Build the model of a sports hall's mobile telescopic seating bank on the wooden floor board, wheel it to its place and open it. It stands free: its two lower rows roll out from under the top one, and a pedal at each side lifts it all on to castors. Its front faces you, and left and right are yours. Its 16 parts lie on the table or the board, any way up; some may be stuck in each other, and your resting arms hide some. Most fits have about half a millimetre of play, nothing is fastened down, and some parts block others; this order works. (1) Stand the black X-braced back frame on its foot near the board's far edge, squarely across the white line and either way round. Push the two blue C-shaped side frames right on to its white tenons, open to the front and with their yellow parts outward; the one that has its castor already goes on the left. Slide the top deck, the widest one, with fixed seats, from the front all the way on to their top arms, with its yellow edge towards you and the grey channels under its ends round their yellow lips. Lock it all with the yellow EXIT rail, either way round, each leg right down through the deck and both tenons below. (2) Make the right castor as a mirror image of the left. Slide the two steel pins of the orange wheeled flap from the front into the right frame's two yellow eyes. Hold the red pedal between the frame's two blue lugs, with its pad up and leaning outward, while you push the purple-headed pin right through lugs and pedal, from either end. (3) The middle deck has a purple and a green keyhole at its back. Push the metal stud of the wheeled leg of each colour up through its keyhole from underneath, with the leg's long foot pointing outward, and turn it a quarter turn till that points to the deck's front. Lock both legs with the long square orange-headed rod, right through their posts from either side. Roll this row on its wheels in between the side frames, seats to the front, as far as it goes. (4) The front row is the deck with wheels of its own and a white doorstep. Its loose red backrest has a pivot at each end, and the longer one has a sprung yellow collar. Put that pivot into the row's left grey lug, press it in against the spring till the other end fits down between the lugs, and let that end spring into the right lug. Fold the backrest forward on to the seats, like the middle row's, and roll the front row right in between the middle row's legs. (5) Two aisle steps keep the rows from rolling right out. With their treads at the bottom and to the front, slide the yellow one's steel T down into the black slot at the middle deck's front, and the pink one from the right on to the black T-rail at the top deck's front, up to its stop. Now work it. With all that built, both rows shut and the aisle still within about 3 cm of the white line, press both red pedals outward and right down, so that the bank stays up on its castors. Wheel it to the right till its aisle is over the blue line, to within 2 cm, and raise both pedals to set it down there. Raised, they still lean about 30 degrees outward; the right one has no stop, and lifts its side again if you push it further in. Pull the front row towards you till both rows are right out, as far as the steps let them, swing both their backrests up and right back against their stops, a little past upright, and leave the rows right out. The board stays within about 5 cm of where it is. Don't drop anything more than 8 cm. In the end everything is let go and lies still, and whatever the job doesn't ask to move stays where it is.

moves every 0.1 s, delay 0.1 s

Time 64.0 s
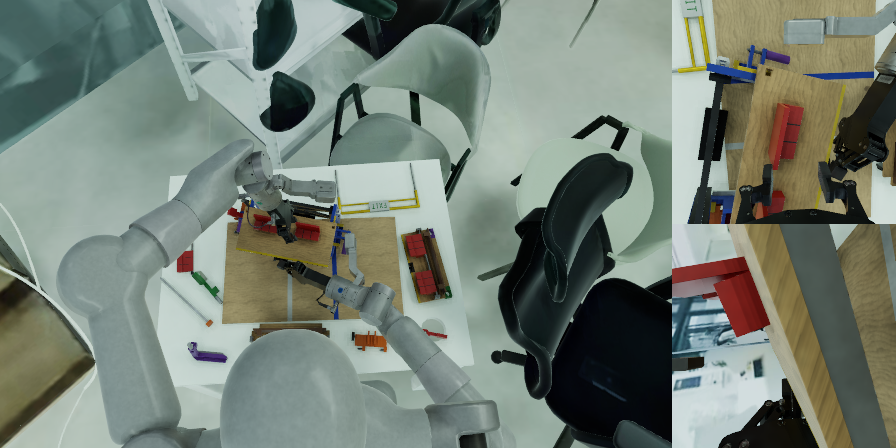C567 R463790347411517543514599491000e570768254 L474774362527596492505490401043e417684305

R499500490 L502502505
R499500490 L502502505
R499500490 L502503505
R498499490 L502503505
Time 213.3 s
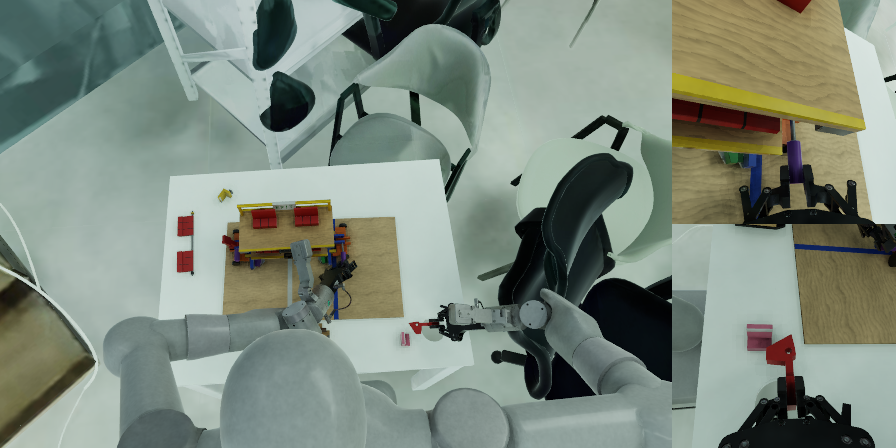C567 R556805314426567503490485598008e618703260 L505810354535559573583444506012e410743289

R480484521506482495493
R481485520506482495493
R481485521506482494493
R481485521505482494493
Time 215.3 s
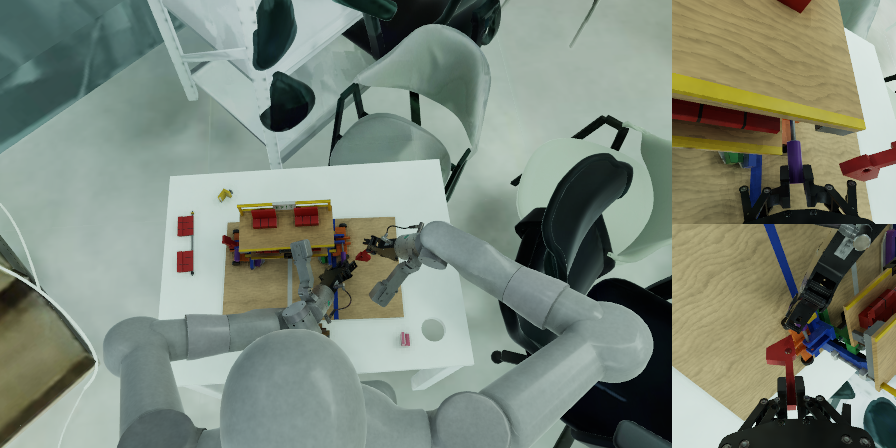C567 R518792359454583531419446522008e605707289 L505810354535559573583444506012e410743289

R485501512508494497493e492509509
R487501511507495498493e493509507
R487501513509495498493
R486501512508495498493
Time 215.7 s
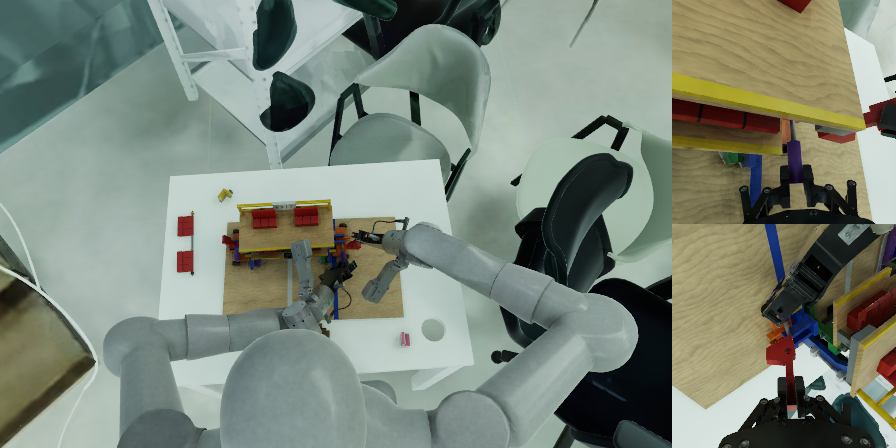C567 R512792365454580539415447508008e602709292 L505810354535559573583444506012e410743289

R490501508506497498493
R492503507505498498493
R493505505504497499493
R493506504503497499493
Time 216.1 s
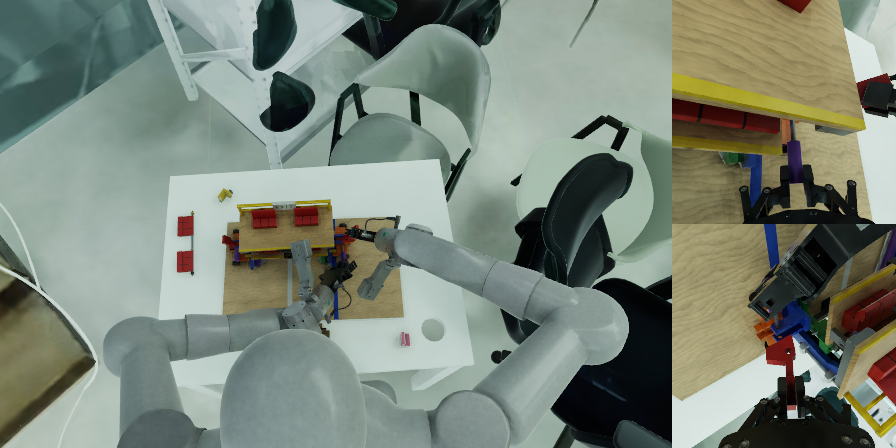C567 R509793368454578543414449500008e599711295 L505810354535559573583444506012e410743289

R495506504502498499493
R494505504503499499493
R495505505503499499493
R495505503502498500493
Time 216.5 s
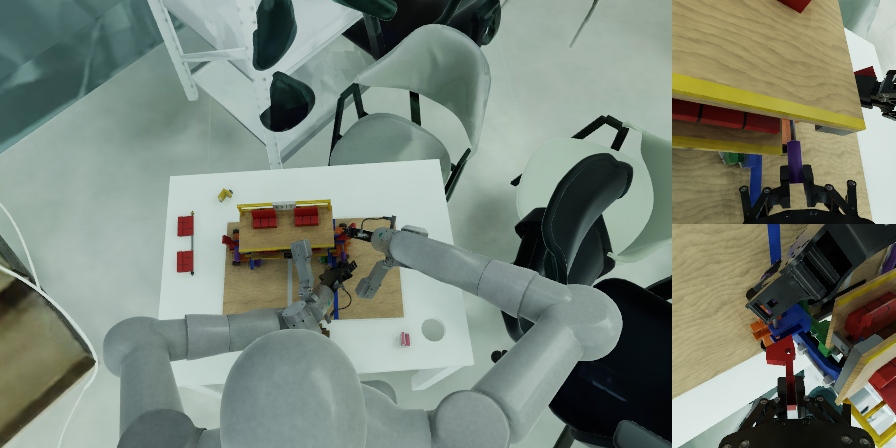C567 R508794370455577545413451497008e598712296 L505810354535559573583444506012e410743289

R497503501
R498502499
hold
hold
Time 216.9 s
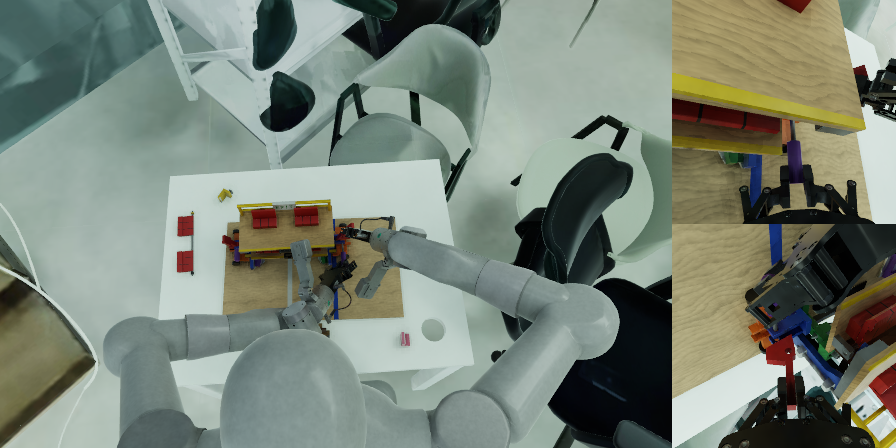C567 R507795370454576546413451495008e597712297 L505810354535559573583444506012e410743289

hold
R499503499501500500493
R499506498503501500493
R499505497
R499506497
R500507498
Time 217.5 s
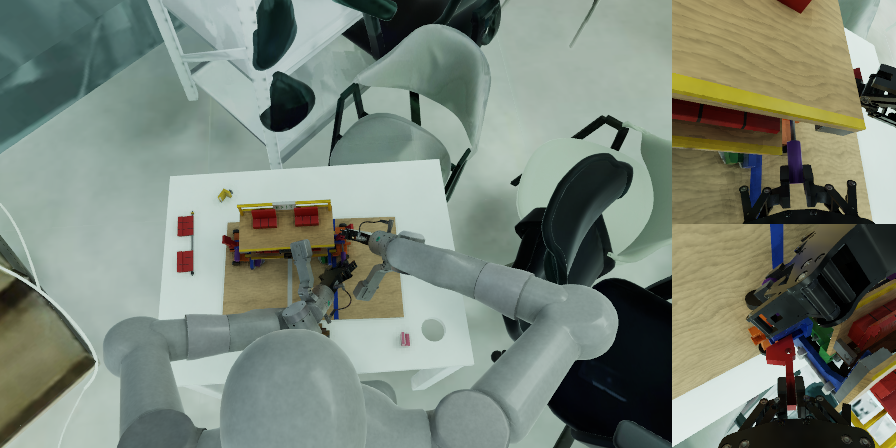C567 R507797370454575548413451494008e597713296 L505810354535559573583444506012e410743289

R501507499
R500507500
R500508500
R500506499
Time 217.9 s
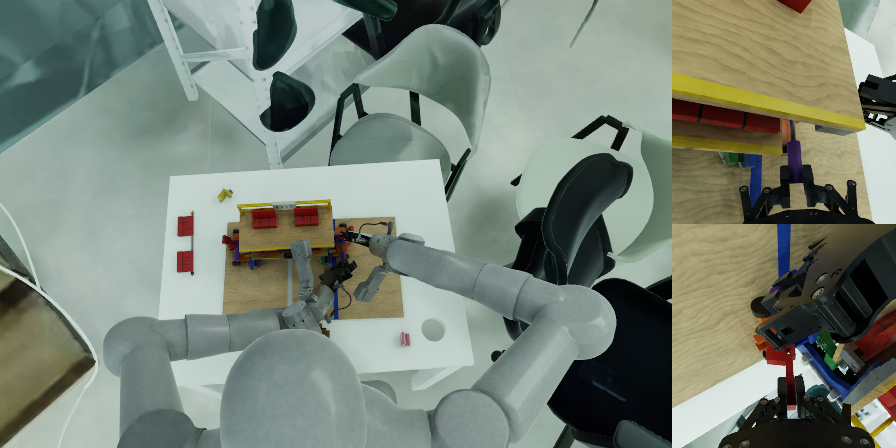C567 R507800370454575548413451494008e597714297 L505810354535559573583444506012e410743289

R500506500
R499507500
R499506500
R499503499
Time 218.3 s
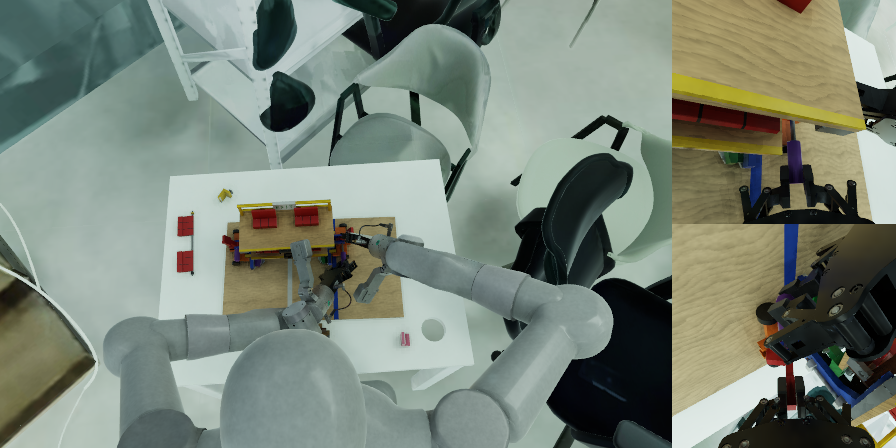C567 R507801370454575548413451494008e596715297 L505810354535559573583444506012e410743289

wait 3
L499500503
L499500505500500501490
L499500507
L499500508
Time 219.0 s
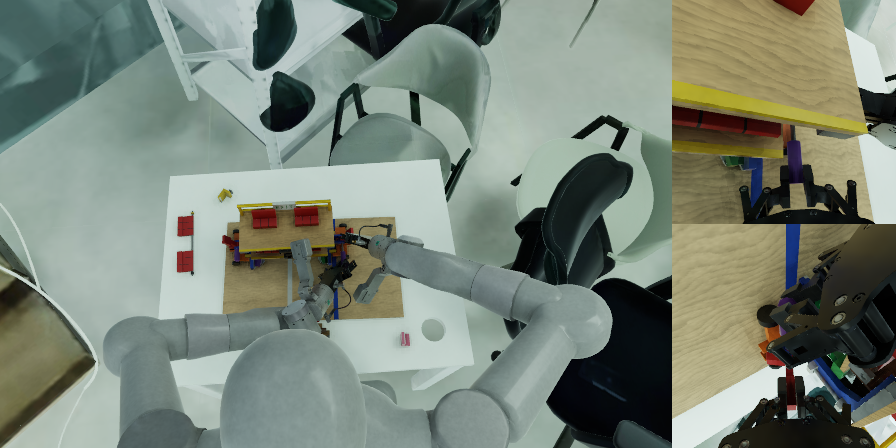C567 R507802370454575548413451494008e596715297 L505810355535559573583444506012e410743289

L499500508
L500500508
L500500508
L500500508
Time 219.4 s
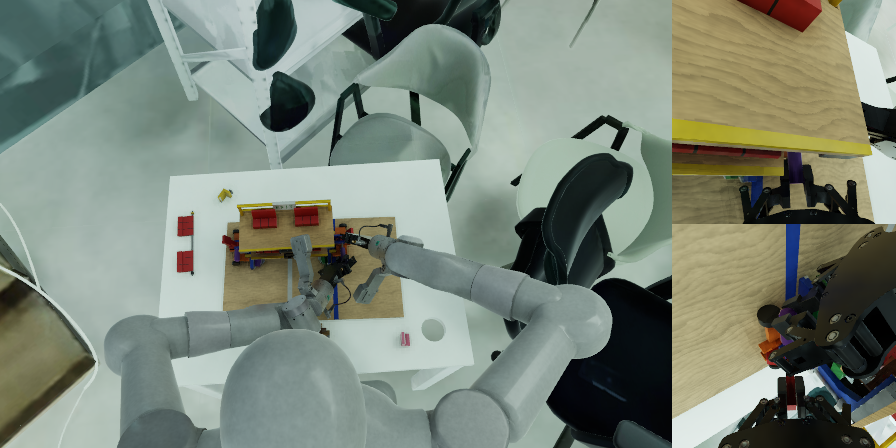C567 R507802370454575548413451494008e596715297 L504810358534559573583444506012e411742290

L500500508
L500500507
L499500507
L499500508
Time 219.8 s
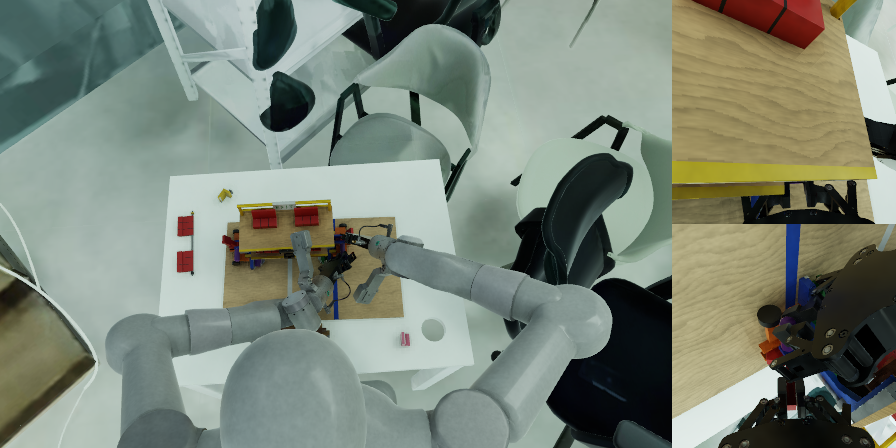C567 R507802370454575548413451494008e596715297 L504810360535559573583444506012e411742290

L500500506
L499500504
L499500503
L499500503
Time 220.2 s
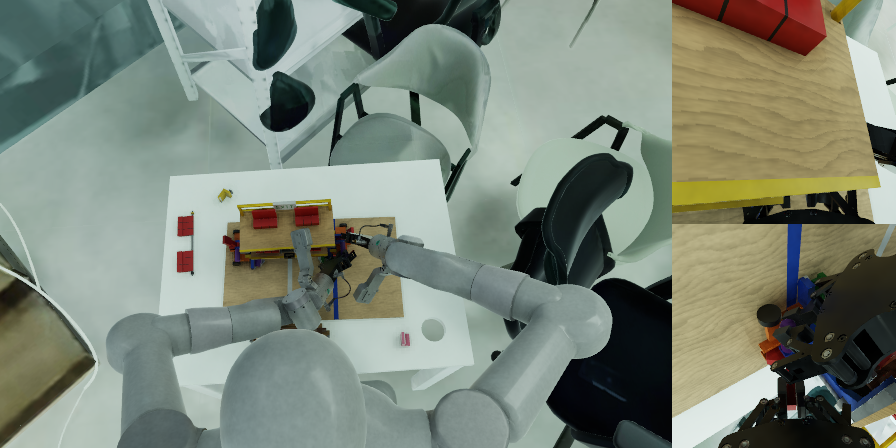C567 R507802370455575549413451494008e596715297 L505810361535559573583444505012e412742291

L499500503
L499500503
L499500503
L499500503
R499500499500500500518 L499500502
R499500499500500500518 L499500501
R500500499500500500515
hold
R507489494 L500500501500500500514
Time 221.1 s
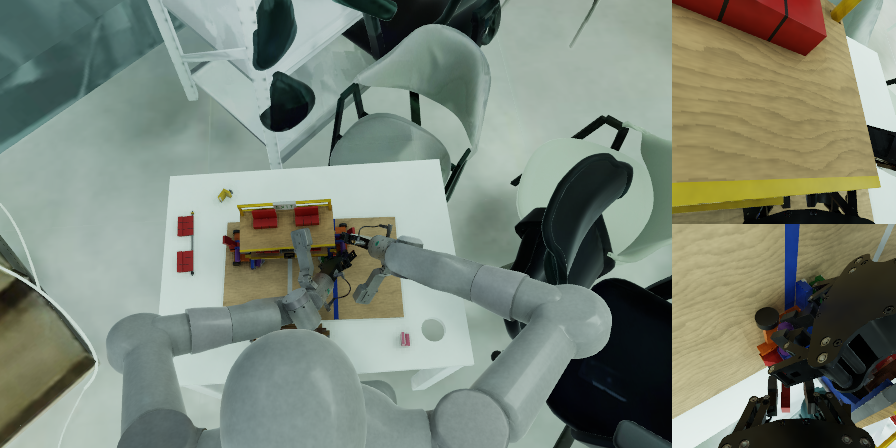C567 R507802370454575548413451494024e597714296 L504810361535559573583444505012e412742291

R514477487 L500500501500500500513
R513466492497503502500 L496495494500500500511
R508461499494506504500 L494489487
R504458503494506504500 L492486484
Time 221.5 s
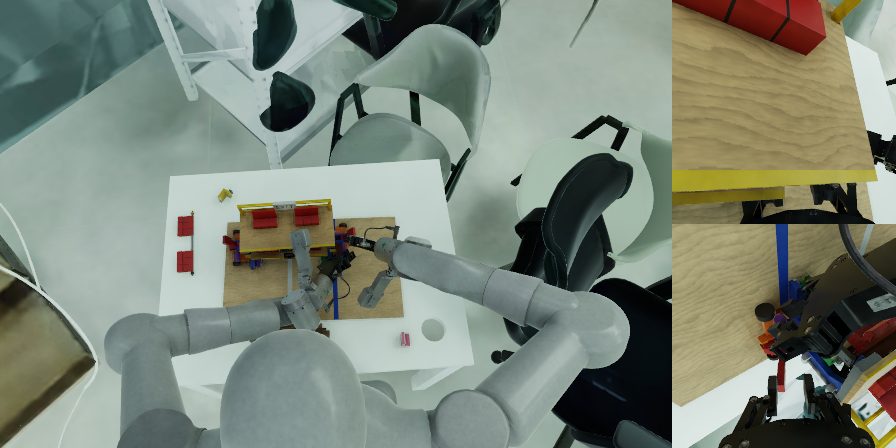C567 R510794365454576546414449499024e601711293 L503809360534559573583444506024e410741290

R503473503497504502500 L496490490
R498476497494506503500 L497479484500499496540
R493476488488510505500 L497465474500499493540
R489478489490510506500 L492463474499498496535
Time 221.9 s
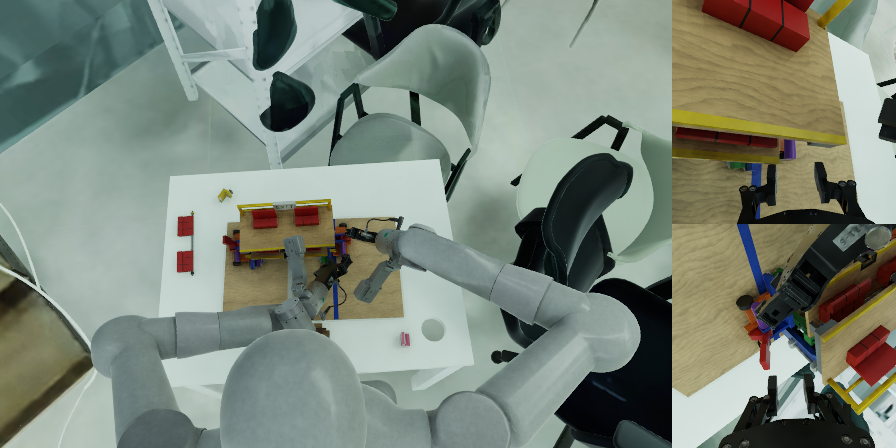C567 R509783363454579541417446512024e603708292 L502801353536558573581442507045e405739289

R490489487492508505500 L487468480499497500516e482494493
R490495484491508504500 L486468483499497501506e484494493
R494497491495505502500 L492483489
R492498491495504503500 L489483492499499502500
